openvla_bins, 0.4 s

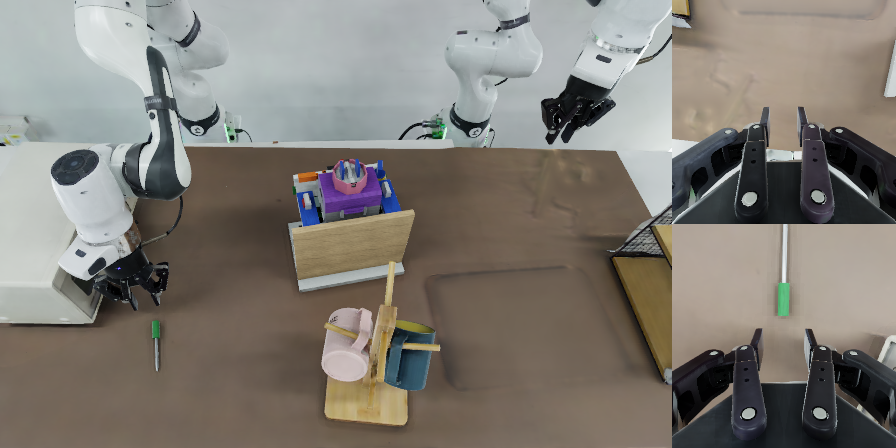R -395 161 870, 1 73 68, -96 20 -20, 39. L 443 -175 835, -2 58 81, -99 9 -9, 28. Camera 884, 2 -58 -81

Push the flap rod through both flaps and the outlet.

128 129 129 128 127 128 115 128 128 128 128 128 128 81
